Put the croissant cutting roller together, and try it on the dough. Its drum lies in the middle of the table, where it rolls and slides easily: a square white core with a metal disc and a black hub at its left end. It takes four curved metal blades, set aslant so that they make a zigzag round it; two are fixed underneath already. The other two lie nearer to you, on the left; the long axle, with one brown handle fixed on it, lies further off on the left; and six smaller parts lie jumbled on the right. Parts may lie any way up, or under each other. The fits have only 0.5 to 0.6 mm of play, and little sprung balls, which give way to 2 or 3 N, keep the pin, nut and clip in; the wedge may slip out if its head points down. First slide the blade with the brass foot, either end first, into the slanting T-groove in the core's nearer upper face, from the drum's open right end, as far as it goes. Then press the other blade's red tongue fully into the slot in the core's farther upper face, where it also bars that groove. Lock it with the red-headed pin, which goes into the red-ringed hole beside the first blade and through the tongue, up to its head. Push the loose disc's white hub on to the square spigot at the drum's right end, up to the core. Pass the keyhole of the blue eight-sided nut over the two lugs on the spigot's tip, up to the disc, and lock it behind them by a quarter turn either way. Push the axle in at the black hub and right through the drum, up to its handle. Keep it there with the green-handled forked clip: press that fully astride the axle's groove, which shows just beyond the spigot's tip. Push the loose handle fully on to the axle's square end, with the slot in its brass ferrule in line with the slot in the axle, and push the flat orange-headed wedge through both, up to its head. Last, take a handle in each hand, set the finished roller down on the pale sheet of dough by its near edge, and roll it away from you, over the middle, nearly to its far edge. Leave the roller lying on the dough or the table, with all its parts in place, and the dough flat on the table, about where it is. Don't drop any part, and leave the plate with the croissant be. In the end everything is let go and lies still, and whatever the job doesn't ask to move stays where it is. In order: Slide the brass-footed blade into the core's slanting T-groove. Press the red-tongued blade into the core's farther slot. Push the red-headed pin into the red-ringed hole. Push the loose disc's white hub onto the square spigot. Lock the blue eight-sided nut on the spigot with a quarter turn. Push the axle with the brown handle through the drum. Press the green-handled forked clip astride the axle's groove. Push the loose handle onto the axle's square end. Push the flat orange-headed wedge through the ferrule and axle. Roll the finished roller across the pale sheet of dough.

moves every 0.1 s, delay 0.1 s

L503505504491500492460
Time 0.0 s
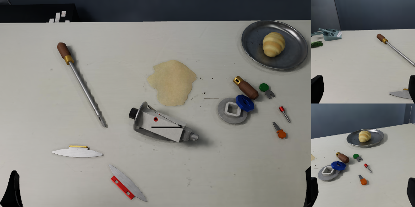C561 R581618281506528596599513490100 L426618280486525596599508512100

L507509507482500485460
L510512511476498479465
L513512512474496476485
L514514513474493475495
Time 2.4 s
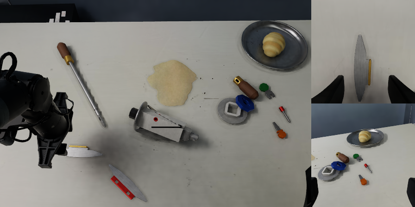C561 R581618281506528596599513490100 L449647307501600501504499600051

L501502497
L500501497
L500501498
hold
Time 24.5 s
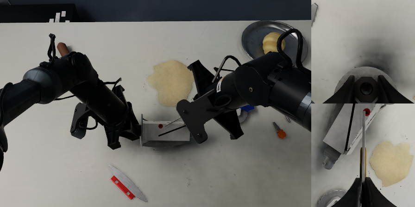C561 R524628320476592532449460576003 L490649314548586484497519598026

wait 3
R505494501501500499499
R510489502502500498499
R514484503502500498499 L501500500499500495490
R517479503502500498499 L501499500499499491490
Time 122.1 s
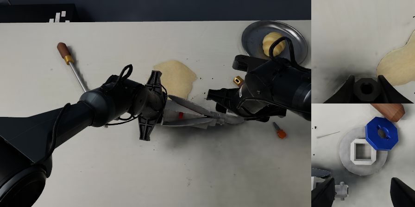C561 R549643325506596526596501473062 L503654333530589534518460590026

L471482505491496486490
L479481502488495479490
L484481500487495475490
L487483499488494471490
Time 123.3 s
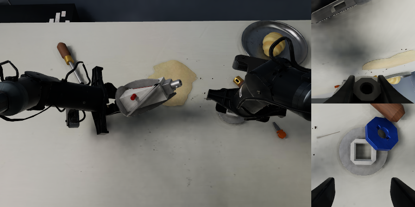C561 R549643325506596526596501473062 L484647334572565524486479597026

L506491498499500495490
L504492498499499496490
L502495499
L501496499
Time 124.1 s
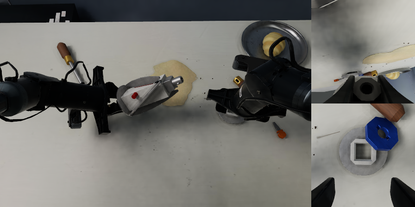C561 R549643325506596526596501473062 L485645333575562524485481597026

hold
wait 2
R502513508501500498500
R504526516502500496500
R504532517502500497500
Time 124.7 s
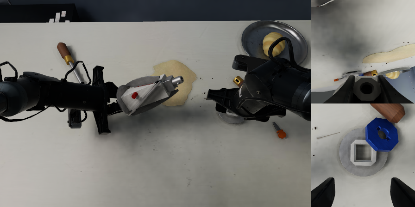C561 R549644326507596526596501474062 L485645333575562524485481597026

R503531515
R502524511
R502520508
R503514508
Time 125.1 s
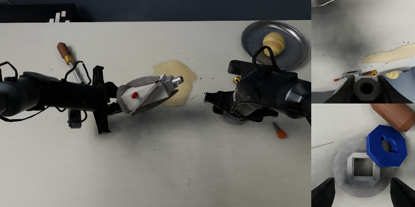C561 R550653330508596528597499474062 L485645333575562524485481597026

R503511510
R502507508
R500504507
R499502505
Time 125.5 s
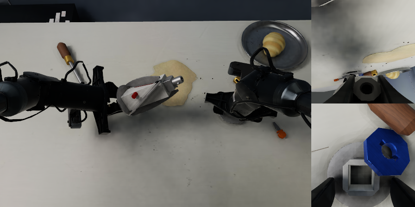C561 R551656332509596527596499473062 L485645333575562524485481597026

R499502505
R499502505
R499502505
R499502504
R500501502
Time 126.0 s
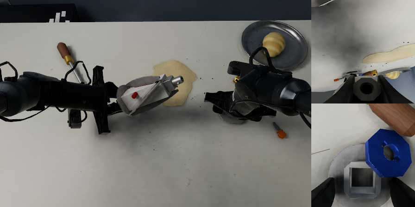C561 R551656332509596527596499473062 L485645333575562524485481597026

hold
hold
hold
hold
R500500500500500500460
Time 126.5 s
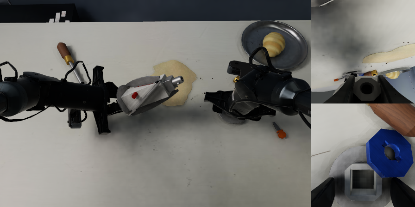C561 R551656333509596528596499473062 L485645333575562524485481597026

R500500500500500500460
R500500500500500500460
R500500500500500500462
R500500500500500500462
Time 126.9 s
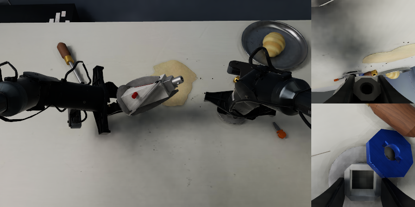C561 R551656333509596528596499473039 L485645333575562524485481597026

R500500500500500500462
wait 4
R494500501
R488500502
R483500502
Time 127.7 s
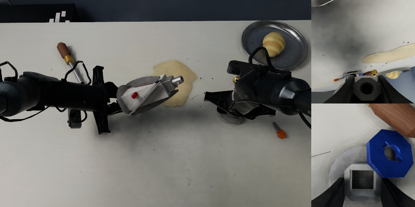C561 R551656333509596528596499473039 L485645333575562524485481597026

R481500501
R481499499
R482499499
R483496499
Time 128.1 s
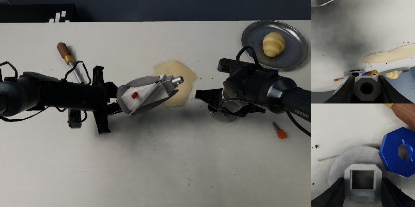C561 R545656335508595529597500474039 L485645333575562524485481597026

R483494499
R484491498
R485490498
R489481497
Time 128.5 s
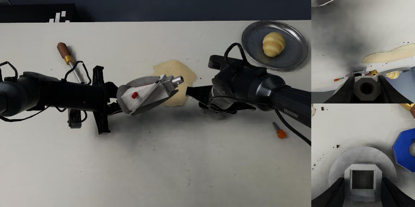C561 R539654336508595530597500475039 L485645333575562524485481597026

R492473496
R493463484496505508490
R492454473495507517490
R486451472495510527490
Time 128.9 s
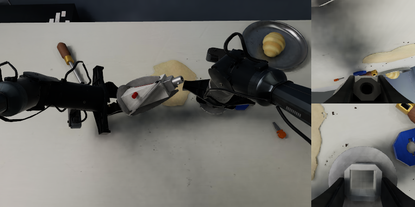C561 R537646335506596528596502472039 L485645333575562524485481597026

R484456473493511531490
R478458483493510534490
R474458490493509535490
R471457495494508536490
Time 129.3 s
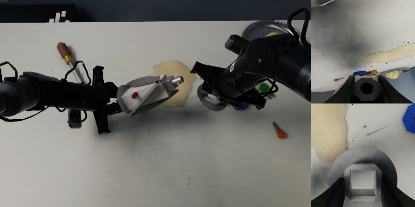C561 R532632330477594524586531460039 L485645333575562524485481597026

R469454498495507536490
R468450500497505537490
R468448501498504538490
R477461499499502527490
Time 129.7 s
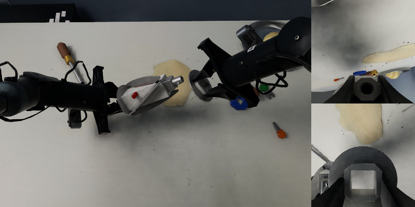C561 R524619331445581522564557449039 L485645333575562524485481597026

R486476497499500515490
R492488494499499506490
R495493493499498503490
R495493494499499503490
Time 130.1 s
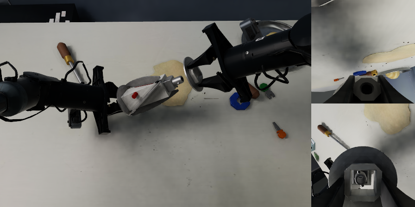C561 R521613332434571524553567447039 L485645333575562524485481597026

R495493494499499503490
R496494495
R498496496
R499498497
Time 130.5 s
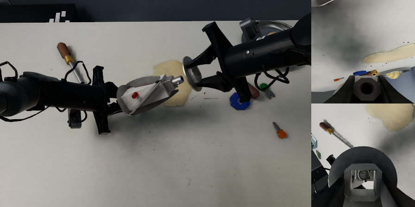C561 R520612331432570523552568447039 L485645333575562524485481597026

hold
hold
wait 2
R497504501503500499490
R494508502506500498490
